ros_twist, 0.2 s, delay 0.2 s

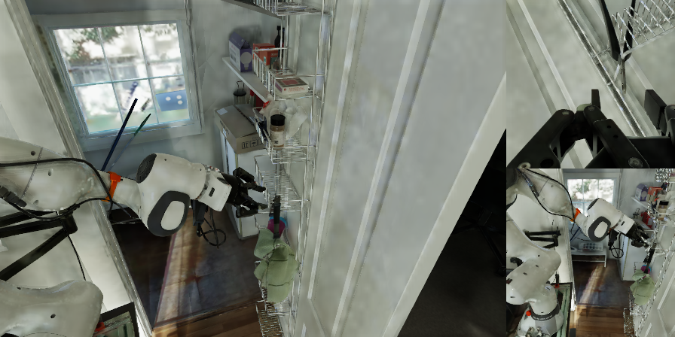R 515 189 356, 83 1 -56, 30 84 45, 48. Camera 215 -384 898, 35 75 -56, 90 -43 0

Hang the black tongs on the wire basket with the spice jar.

twist: {linear: {x: -0.001, y: 0.002, z: 0.002}, angular: {x: 0.00, y: 0.00, z: 0.00}}
gripper: {position: 0.048}
